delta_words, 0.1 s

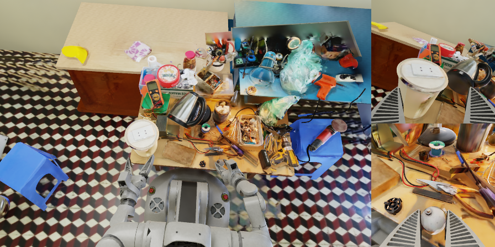R 224 1361 430, -26 71 66, 93 1 36, 46. L -202 1160 388, 10 35 93, 94 -33 3, 119. Camera 1403, 1 89 45, 100 -2 0

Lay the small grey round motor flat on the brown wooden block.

R left 9 up 37 away 2 tipaway 0 close 10 L close 1
